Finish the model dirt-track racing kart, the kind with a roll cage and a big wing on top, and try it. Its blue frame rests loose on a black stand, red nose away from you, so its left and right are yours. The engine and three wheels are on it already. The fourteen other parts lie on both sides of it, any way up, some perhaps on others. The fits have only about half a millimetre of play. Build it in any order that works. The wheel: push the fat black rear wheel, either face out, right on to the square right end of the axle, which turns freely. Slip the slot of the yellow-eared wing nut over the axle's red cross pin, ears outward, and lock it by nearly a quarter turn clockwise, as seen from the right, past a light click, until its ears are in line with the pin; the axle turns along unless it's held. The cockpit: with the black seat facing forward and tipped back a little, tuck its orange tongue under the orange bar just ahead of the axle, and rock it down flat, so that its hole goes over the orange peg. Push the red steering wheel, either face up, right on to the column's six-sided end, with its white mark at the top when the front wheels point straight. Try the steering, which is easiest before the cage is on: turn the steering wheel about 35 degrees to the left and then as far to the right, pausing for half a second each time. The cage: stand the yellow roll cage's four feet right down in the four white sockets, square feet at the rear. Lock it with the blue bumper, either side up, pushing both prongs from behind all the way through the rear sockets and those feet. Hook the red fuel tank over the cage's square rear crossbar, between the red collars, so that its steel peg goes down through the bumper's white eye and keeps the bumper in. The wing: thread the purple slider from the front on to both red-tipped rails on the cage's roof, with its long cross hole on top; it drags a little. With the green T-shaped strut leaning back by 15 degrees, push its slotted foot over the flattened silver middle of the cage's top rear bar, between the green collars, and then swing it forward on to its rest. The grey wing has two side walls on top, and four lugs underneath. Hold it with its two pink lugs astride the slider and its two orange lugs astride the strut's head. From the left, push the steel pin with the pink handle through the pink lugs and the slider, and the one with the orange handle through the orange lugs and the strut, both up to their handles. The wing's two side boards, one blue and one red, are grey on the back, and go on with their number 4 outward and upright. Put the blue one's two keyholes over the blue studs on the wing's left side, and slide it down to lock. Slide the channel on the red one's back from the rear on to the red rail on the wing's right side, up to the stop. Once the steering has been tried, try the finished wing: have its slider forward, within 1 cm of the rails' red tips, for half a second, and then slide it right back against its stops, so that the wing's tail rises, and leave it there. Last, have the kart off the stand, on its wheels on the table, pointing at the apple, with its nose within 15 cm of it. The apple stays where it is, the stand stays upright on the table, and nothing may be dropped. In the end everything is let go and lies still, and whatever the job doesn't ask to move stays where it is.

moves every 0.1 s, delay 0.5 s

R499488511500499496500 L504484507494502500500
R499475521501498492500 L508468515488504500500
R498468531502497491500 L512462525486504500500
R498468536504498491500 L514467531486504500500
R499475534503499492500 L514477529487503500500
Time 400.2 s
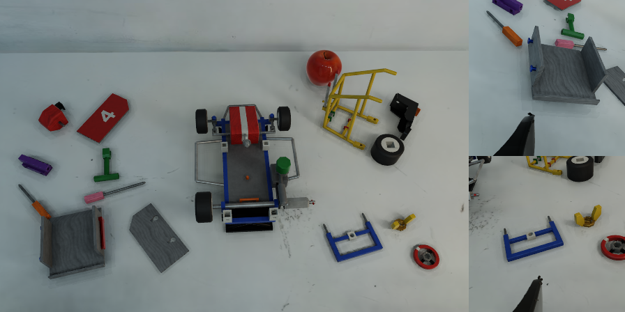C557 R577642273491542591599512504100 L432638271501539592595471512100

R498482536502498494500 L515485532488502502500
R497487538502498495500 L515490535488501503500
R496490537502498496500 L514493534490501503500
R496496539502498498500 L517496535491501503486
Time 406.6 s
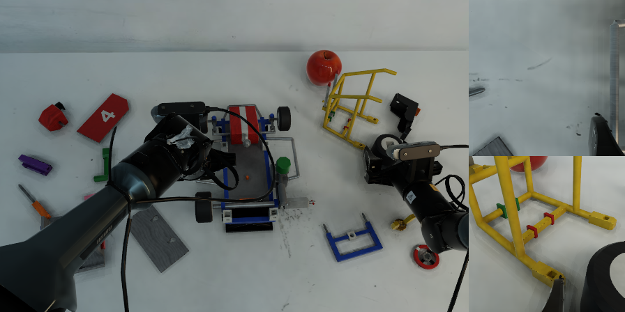C557 R577667362486537592599499515075 L481650339497592538600500507022

R501500500500500500460
R501500500500500500460
R500490500
R500480499
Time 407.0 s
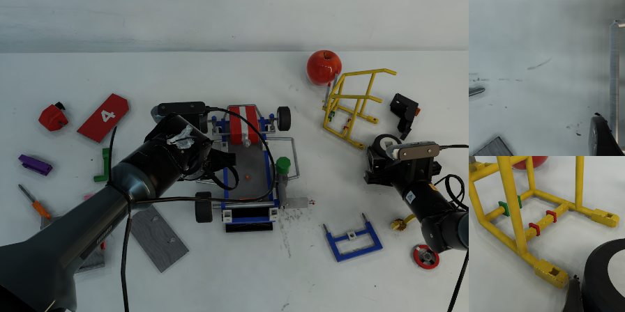C557 R577668362485537592599500516058 L481650339497592538600500507022

R493473489495496499490
R486468480492492498490
R487476480492492499490
R485485476490491495490
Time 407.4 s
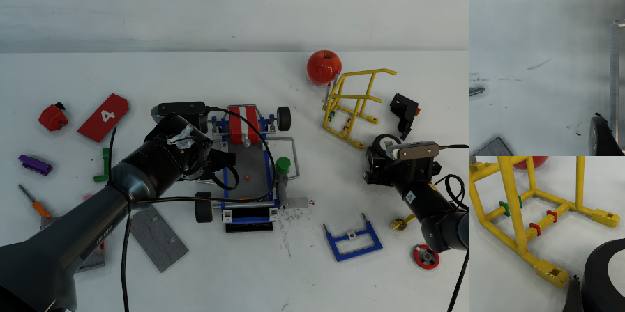C557 R577668361485538591599500516058 L481650339497592538600500507022

R482492471487491491490
R480495468487490486490
R479497469488490483490
R480498472489490482490
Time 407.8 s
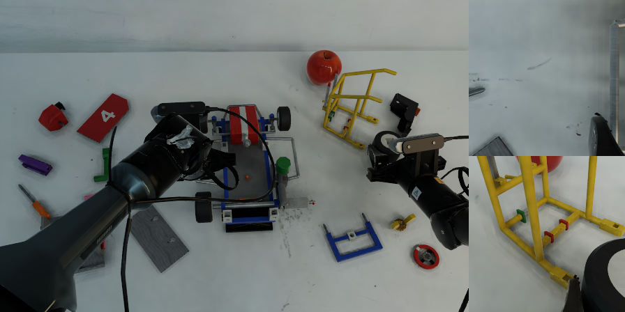C557 R574660358481543588598500521058 L481650339497592538600500507022

R482499475490491481490
R484498477492491480490
R485497479493491479490
R486496480495491479490
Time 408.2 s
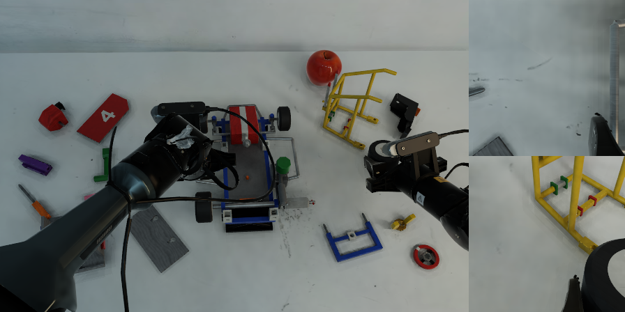C557 R569658349478557579595493532058 L481650339497592538600500507022

R486496482495491478490
R486494484496490478490
R487493485497490478490
R487491486498490478490
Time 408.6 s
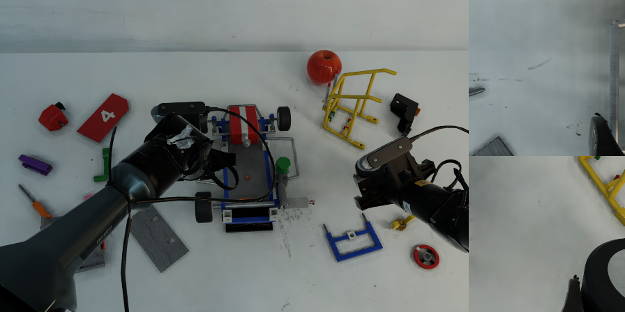C557 R563658341483570569587478544058 L481650339497592538600500507022

R487491486498490478490
R487491487499489478490
R487491487499489478490
R488492488499490478490
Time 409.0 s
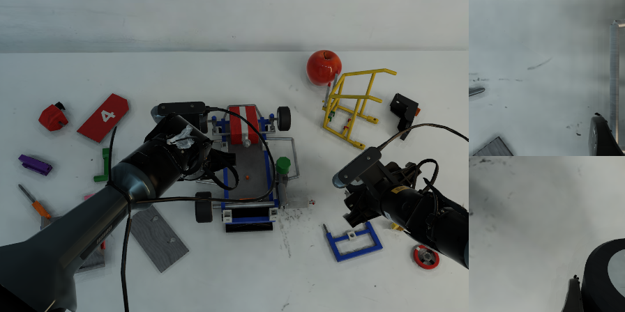C557 R558658335494578562575462555058 L481650339497592538600500507022

R489492489499490478490
R492493490499490477490
R493496491499490476490
R494498493501491476490
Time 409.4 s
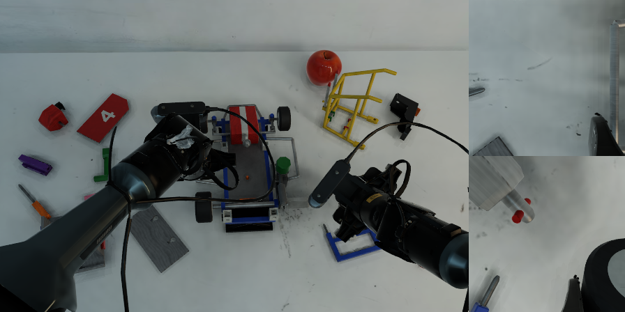C557 R553658329505580560556448565058 L481650339497592538600500507022

R495499496502491476490
R496499500504491477490
R496498504506492478490
R498497504505495485490
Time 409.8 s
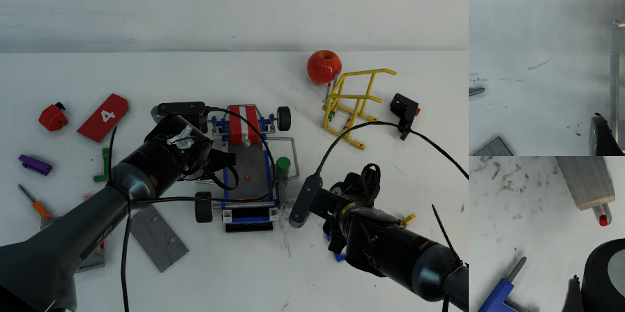C557 R548656326516578560534438571058 L481650339497592538600500507022

R497497504504498491490
R495496503503500495490
R494497502503500496490
R493497501503500497490
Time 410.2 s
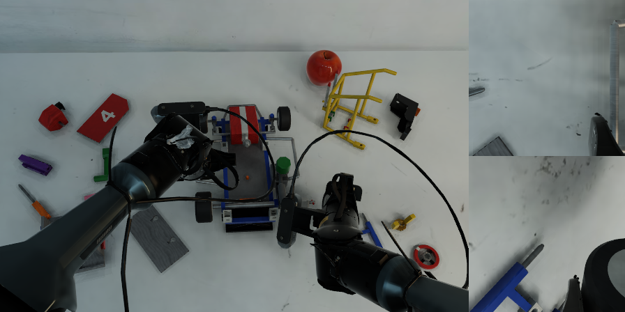C557 R546657324529570565505431572058 L481650339497592538600500507022

R496497501502500497490
R499497501
R501497501
R502497501
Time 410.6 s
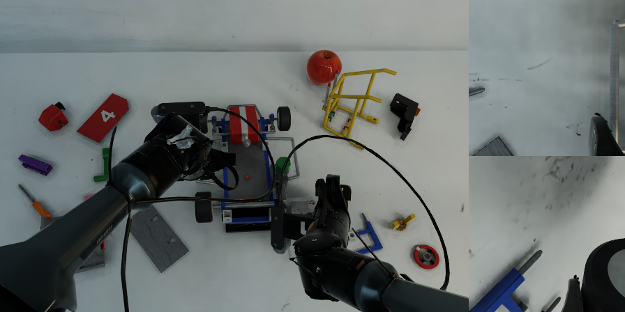C557 R544657325532566568498429570058 L481650339497592538600500507022

R502497501
R502497500
R502498500
hold
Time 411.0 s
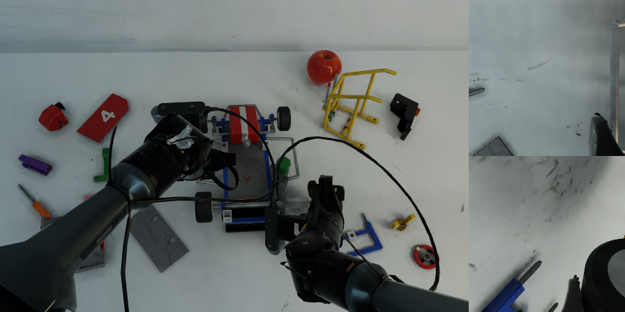C557 R542657325532565569496428570058 L481650339497592538600500507022

hold
hold
hold
R499499500 L501506503
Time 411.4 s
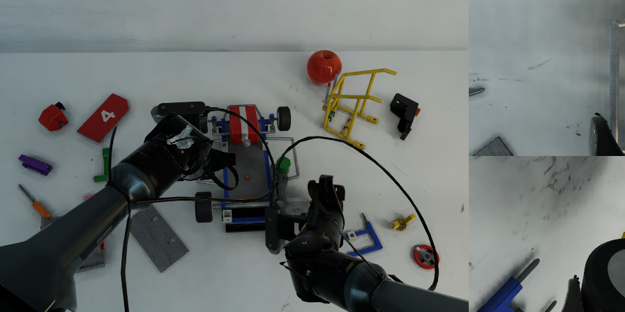C557 R542656325533564569496428569058 L481650339497592538600500507022

R499498501498500501490 L501510505
R499497501 L501513507
R499498500 L502511508
R499499499497500501490 L501508508501501499500
L501506507
L500506507
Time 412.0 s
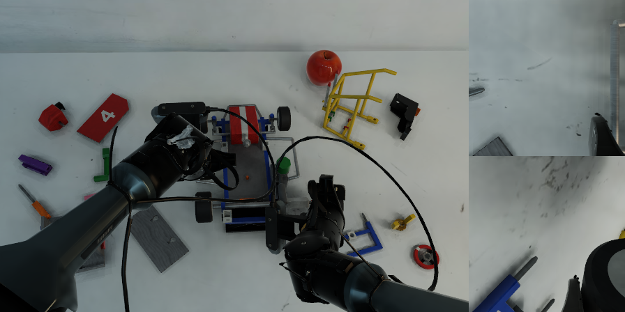C557 R542656325534564569496428569058 L481651339497593538600500507022

L499507508
L499506508
L498504507
L498501505
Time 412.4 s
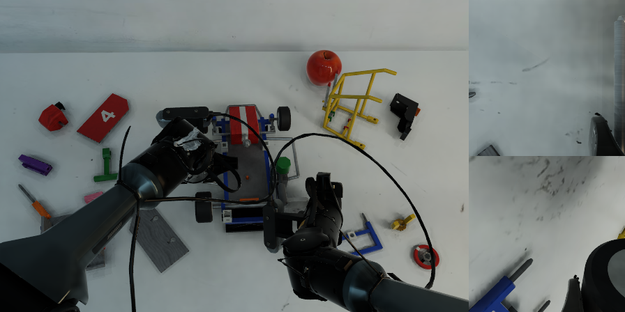C557 R541655326533565569494429570058 L482655340497593537600501506022

L498500505
L498499504
L498499504
L498499504
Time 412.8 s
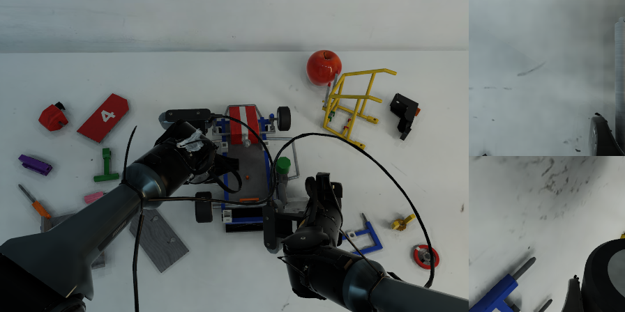C557 R542655325534566568494430571058 L482657341497593537600501505022

L498500503
L499500502
hold
hold
